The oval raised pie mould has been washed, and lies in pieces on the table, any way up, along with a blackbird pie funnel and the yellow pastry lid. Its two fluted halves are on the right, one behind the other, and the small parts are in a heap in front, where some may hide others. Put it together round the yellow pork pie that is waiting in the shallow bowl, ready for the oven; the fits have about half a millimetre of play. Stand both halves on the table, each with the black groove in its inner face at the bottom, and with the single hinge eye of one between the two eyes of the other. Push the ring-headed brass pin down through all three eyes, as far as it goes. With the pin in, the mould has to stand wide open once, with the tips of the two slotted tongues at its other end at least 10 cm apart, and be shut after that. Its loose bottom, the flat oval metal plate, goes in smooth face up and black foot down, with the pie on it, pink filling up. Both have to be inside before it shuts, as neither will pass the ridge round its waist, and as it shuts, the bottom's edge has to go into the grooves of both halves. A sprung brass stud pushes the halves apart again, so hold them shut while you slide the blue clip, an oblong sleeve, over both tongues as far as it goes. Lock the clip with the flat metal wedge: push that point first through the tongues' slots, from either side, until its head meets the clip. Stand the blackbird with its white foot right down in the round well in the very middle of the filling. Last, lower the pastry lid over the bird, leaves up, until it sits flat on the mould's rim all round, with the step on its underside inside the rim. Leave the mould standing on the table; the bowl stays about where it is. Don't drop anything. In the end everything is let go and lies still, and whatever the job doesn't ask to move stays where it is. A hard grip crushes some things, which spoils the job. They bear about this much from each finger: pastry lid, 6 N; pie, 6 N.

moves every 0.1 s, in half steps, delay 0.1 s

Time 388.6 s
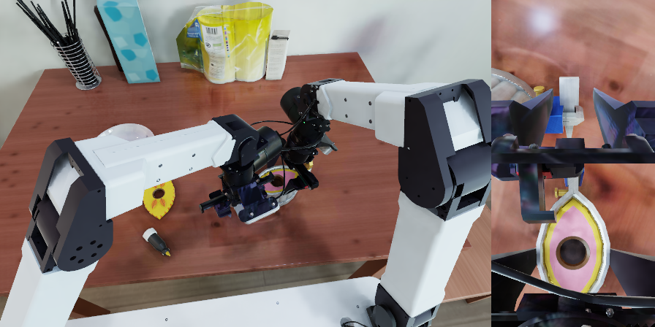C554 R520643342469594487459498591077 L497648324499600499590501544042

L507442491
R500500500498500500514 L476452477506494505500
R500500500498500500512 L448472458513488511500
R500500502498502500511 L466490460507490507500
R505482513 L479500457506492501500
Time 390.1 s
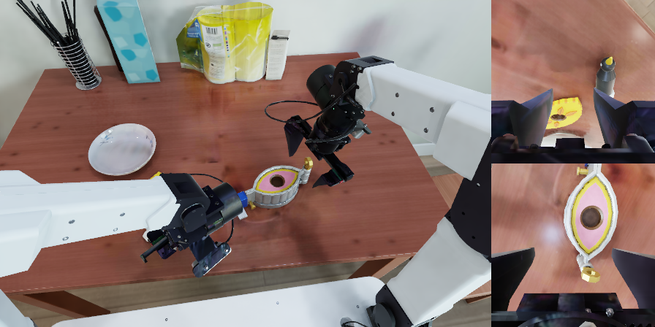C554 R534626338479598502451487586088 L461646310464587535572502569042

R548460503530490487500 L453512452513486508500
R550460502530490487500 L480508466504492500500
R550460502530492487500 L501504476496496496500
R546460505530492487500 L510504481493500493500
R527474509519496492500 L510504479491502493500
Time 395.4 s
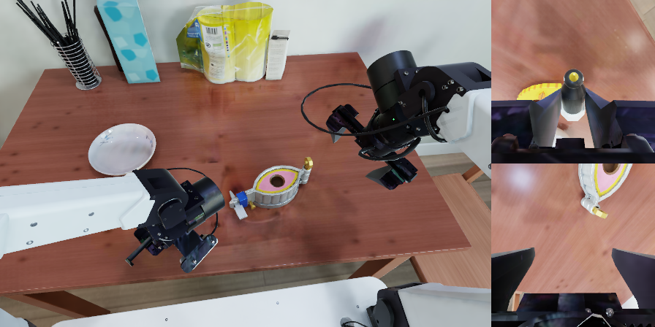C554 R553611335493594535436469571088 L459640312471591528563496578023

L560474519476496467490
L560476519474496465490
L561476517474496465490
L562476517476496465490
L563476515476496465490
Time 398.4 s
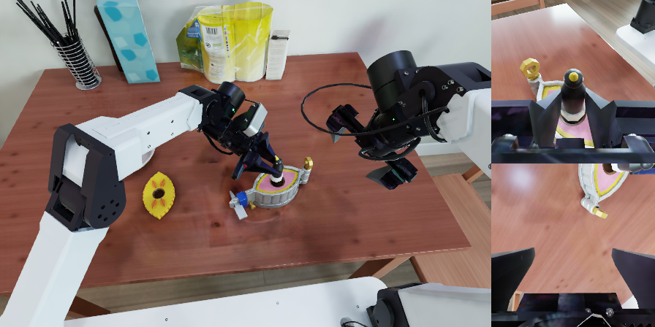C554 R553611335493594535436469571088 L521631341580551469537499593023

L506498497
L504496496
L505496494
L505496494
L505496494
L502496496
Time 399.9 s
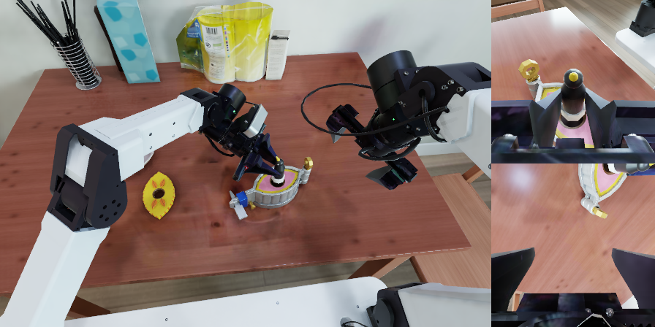C554 R553611335493594535436469571088 L521631341581549468537500593023

L500516502
L500512502
L500512502
L500514502
L500514502
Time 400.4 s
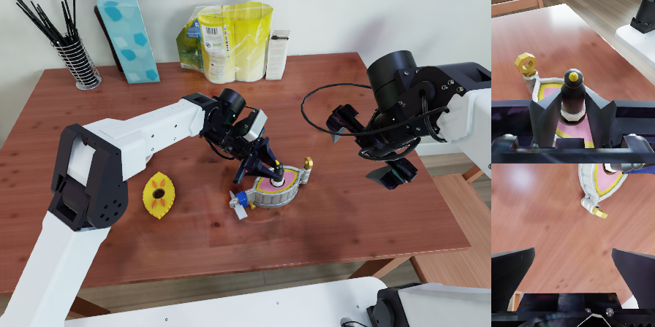C554 R553611335493594535436469571088 L521634341581549468537501593023

L500514502
L500518502
L500520500
L498524500499500506490
L496530502499498510490
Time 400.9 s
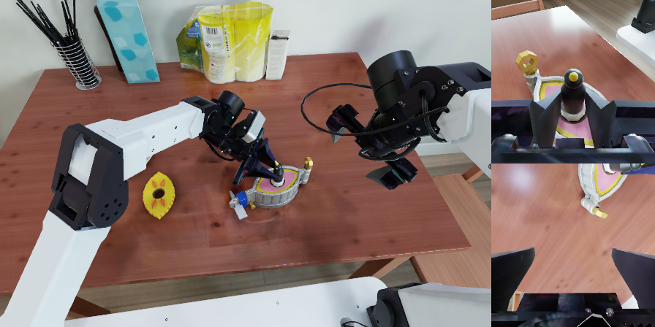C554 R553611335493594535436469571088 L521635341582547467537500593023

L496532502501498510490
L496530500503498510490
L498514500
L498510502
L496510502
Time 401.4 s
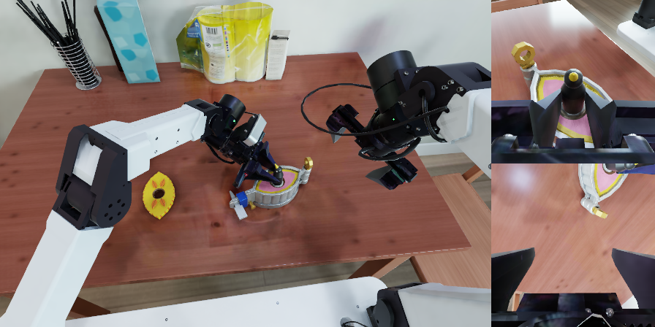C554 R553611335493594535436469571088 L521638341581549467537501593023

L496510502
L496510502
L498508502
L498508502
L496508502
L496508502
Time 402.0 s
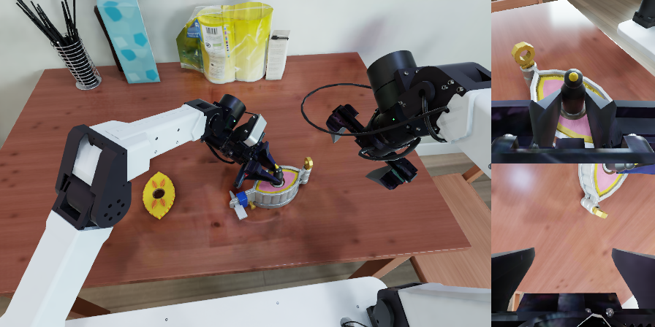C554 R553611335493594535436469571088 L522638341581549467537501593023

L498506502
L498506502
L498506500
L498506500
L500506500
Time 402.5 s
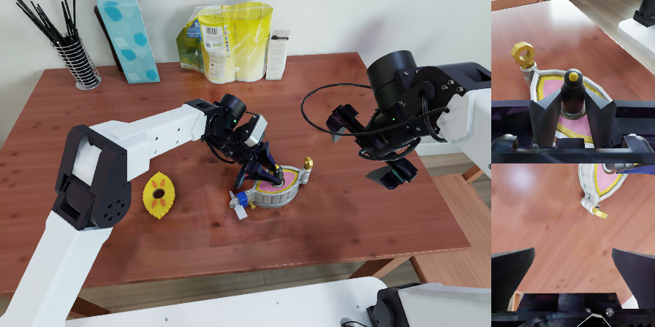C554 R553611335493594535436469571088 L522638341580550468537500593023

R529500489 L500502500500500500524
R557502480 L500498498500500498524
R551502480 L502494498500500496519
R547504477498494502500 L506480499499502492500
R557504474498494502500 L506480501499502492500
R547502477 L506480501499502492500
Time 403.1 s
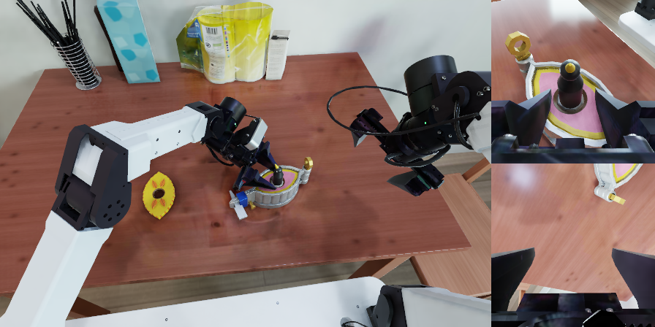C554 R567610330494593535438469572088 L521640341579553469536501593046

R547502477498494502500 L485468508499502490500
R555502474 L464456516499500492500
R547504477 L464454516499500492500
R515502488500494500500 L465460508497488494540
R498502496500494502500 L464466500497478494540
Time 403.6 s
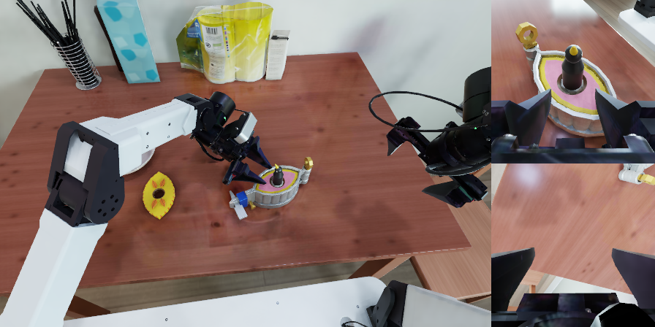C554 R578611326494594534437470572088 L513639343579554470533504594059

R496502500 L466470502496468496529
R496502500 L465474508498462498510
R496502500 L465480508496458500500
R496500500 L467480506496458500500
L467478506496458500500
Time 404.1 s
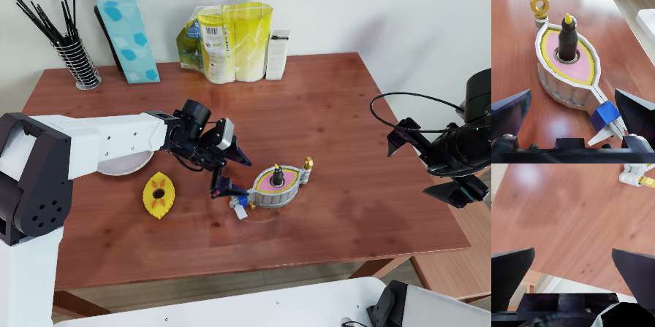C554 R578611326494594534437470571088 L502640341580559492502510599088

L465478506496458500500
L465480504496458500500
L465480504496458500500
L465480506498458500500
L465480506498458500500
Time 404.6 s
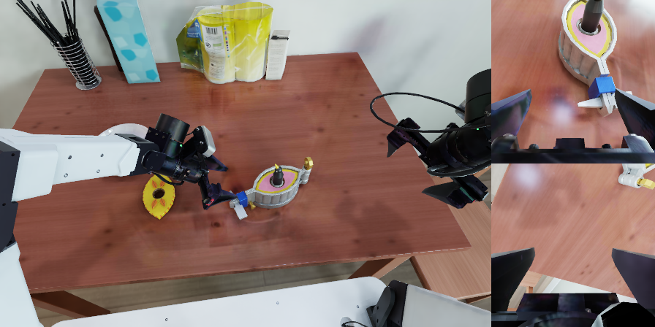C554 R577611325493594534437469571088 L491642340573566516467514593088

L465480506498458500500
L465480504498460500500
L465480504498460500500
L466482502498460500500
L466482502498460500500
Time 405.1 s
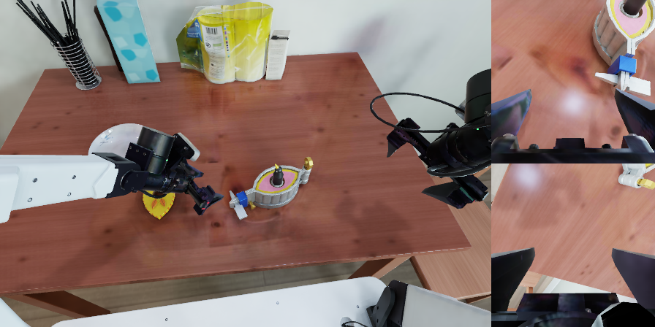C554 R577611325493594534437469571088 L479643339557574536436514575088

L468484502498460500500
L468484502498458500500
L466484502496458500500
L466484500496458502500
L464488500496460502500
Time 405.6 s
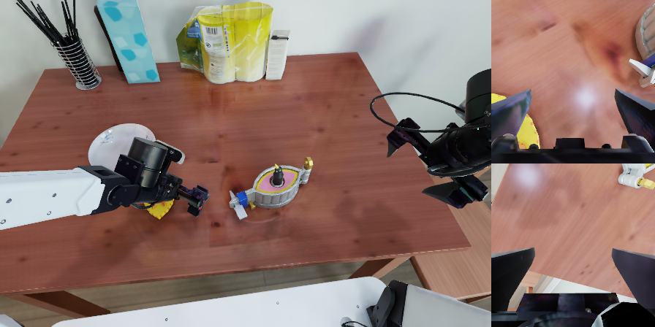C554 R577611326493594534437469571088 L468644338536579549413511548088

L464490498496460502500
L464490500496458502500
L464490498498458502500
L464490498498458502500
L468490500498460500500
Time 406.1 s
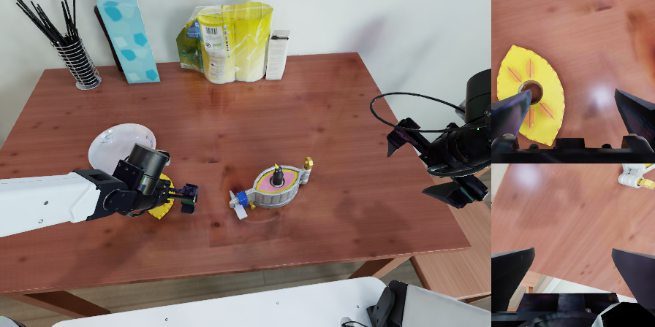C554 R577611326493594534437469571088 L456646335512584553401504516088

L474490501498466500500
L481488504500472498500
L494488503500484496500
L498490504500488496500
L497490506500488496500
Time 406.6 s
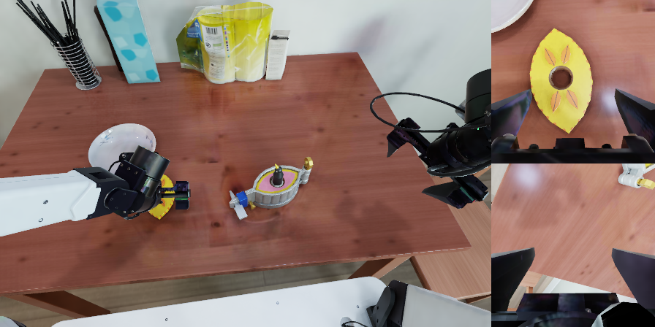C554 R577611326493594534437469571088 L450647334497586551400499496088

L495490506500486496500
L495490506500486496500
L495490506502486496500
L495492506502486496500
L501490506503492494500
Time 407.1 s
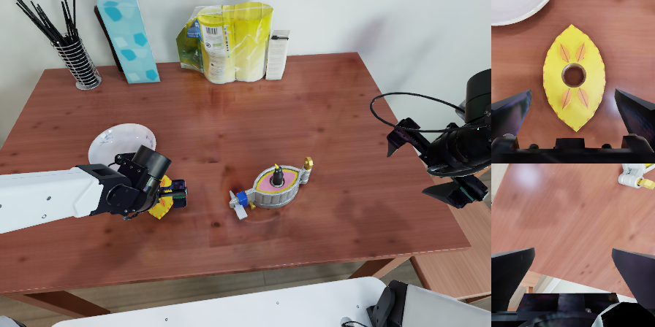C554 R577611326493594534437469571088 L446647334489587549401496484088

L507490507503498492500
L511488509503500492500
L511488509503500492500
L511488507503500492500
L511490507503500492500
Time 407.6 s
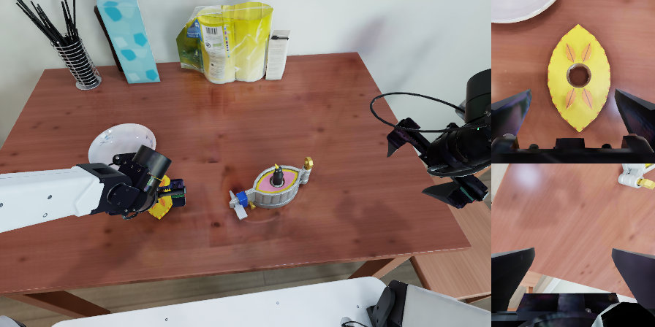C554 R577611326493594534437469571088 L446647334488587548402496483088

L511490507503502492500
L508492505503502494500
L506494505
hold
hold
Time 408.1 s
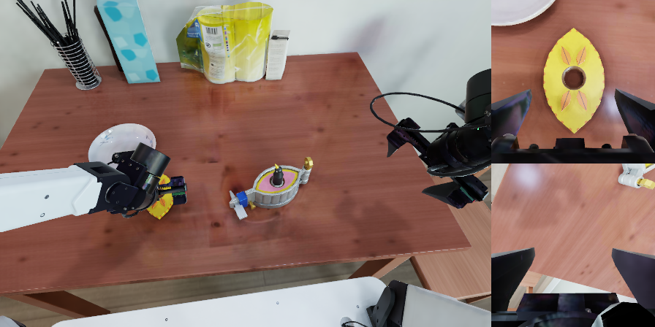C554 R577611326493594534437469571088 L447646335491586550401500483088

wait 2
L499512508
L496522514
L496524516500498500500
L499522512
L499518510
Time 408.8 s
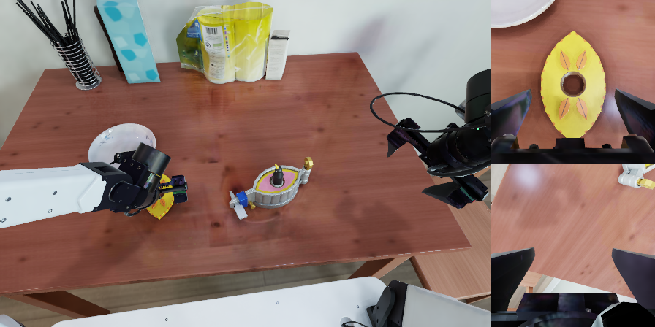C554 R577611326493594534437469571088 L446649337491586550402500482088

L499516508
L497516508
L497514506
L497514506
L500514504
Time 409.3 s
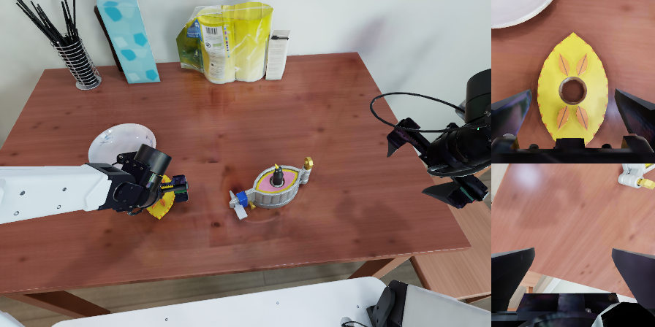C554 R577611326493594534437469571088 L446652339491586550402501482088

L500512502500502502487
L500506500500502502487
L498504500500500502493
L498506498
L498506498
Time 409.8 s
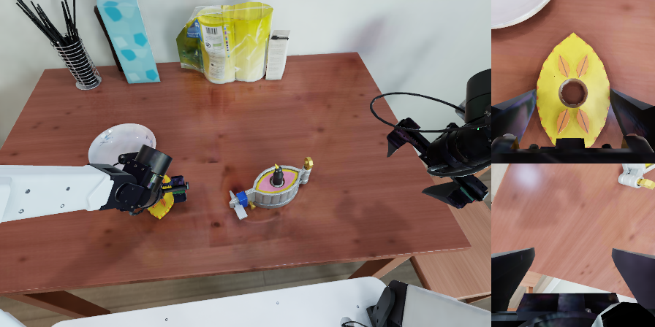C554 R577611326493594534437469571088 L446653340491586551402500482077

L498504498
L498504498
L498504498
L498504498
L498504498
L498504498
L498504498
hold
L498502498
L498486498
L498472498
L500442500
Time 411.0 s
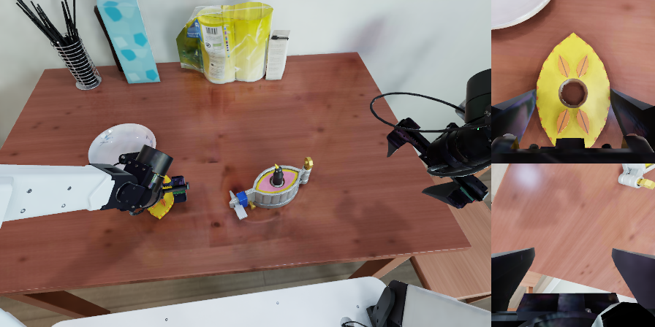C554 R577611326493594534437469571088 L446652339490587549402498482077

L504418504
L503438506
L500472502
L500490500
L502488504
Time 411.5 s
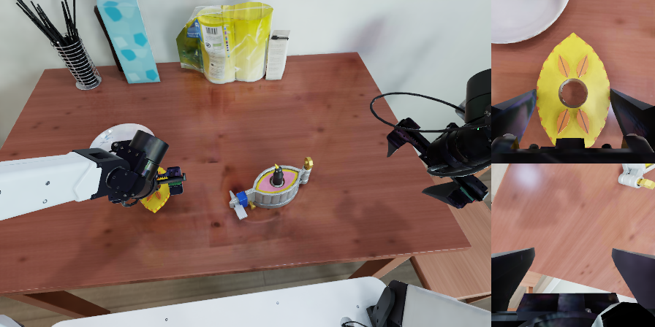C554 R577611326493594534437469571088 L446643339490587549402498482077

L503488506
L503488506
L503488506
L504492504
L502496502
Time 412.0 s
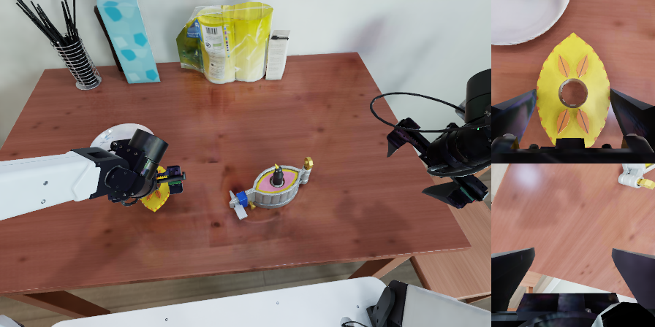C554 R577611326493594534437469571088 L446642339490586550402499482077

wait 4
L530478501500516498500
L562458503500532498500
L576454501500540500500
L573466496498540502500
L545484495496528504500
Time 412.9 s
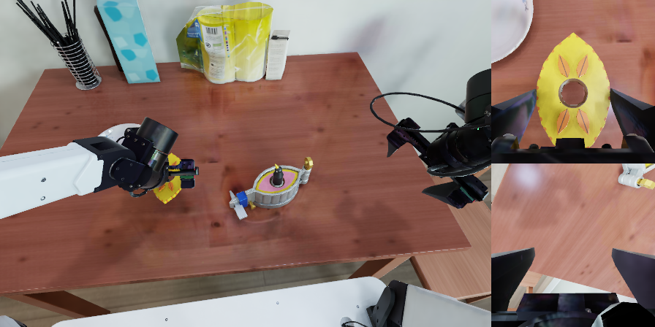C554 R577611326493594534437469571088 L459633341503585553400501503077

L549486495496528502500
L559484497496532504500
L551488498498526502500
L551490496498528502500
L557486496498534502500
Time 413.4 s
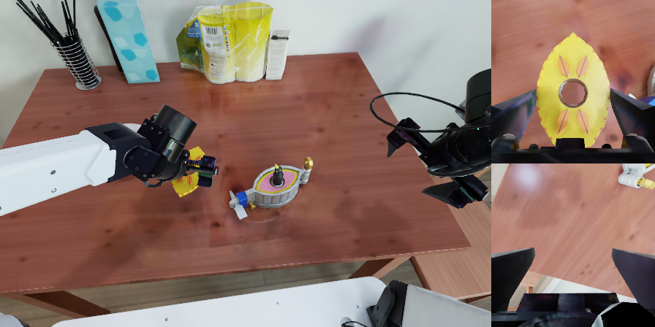C554 R577611326493594534437469571088 L470629341512585551403500523077

L549488497498528502500
L553490496496530502500
L561490497496534504500
L549492495498528502500
L551492496498528502500
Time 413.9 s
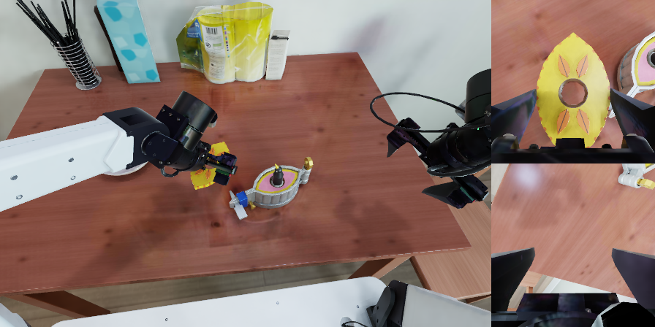C554 R577611326493594534437469571088 L484623341524585547411500546077

L561490497498534502500
L551494496498528500500
L551496494496530502500
L561494497496534504500
L549498495496528502500
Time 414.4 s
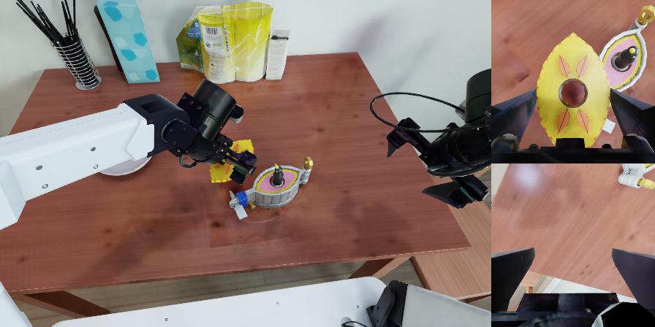C554 R577611326493594534437469571088 L497619343533585541423499564077

L551500492496530502500
L559498495498534502500
L549500495498528502500
L543504491496526502500
L543504495496524502500
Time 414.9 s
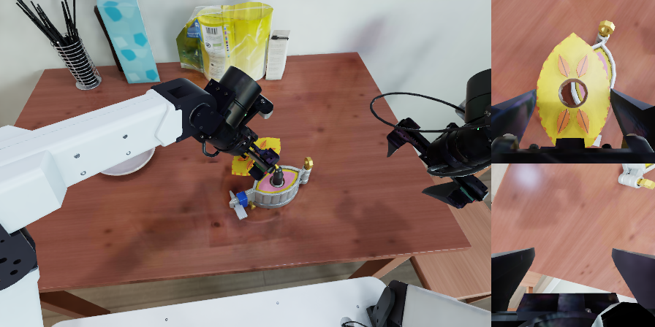C554 R577611326493594534437469571088 L508617342541585534438498578077

L545504495496526502500
L533506492496520502500
L525514491496516502500
L523518493496514502500
L521520494496514500500
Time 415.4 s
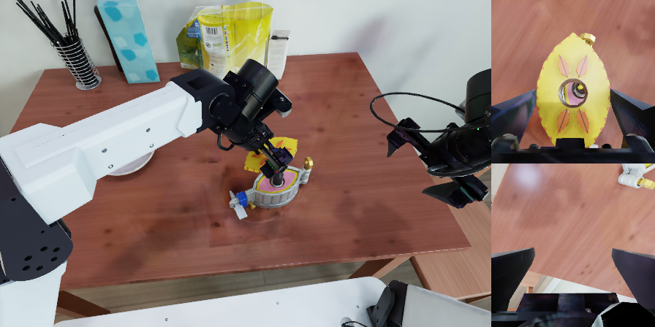C554 R577611326493594534437469571088 L516617342544585528449498586077

L519518494496512500500
L519516496496510500500
L521516494496510500500
L519518492496512502500
L513516493496508502500
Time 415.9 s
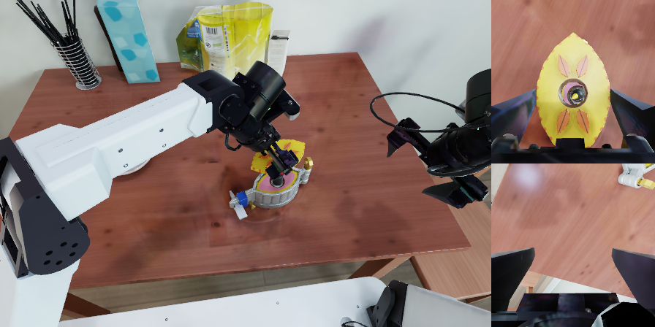C554 R577611326493594534437469571088 L520618343546585526455498589077

L507514493494506499500
L503512494494504499500
L503512494
L502512496
L502512496
